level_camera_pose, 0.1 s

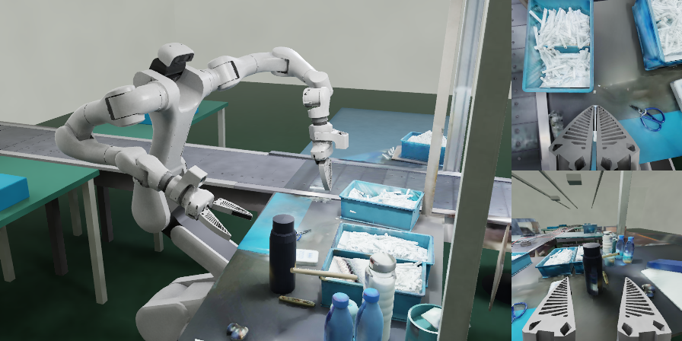R -49 647 1307, 84 37 -40, -44 4 -90, 119. L 267 699 1740, 15 99 -7, -46 0 -89, 4. Base. Camera 824, 0 34 94, 100 0 0
R488662577584537460456504410119 L567675685515599493454500411004 B500500500

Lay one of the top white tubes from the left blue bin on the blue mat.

L561674685515599493454500411000
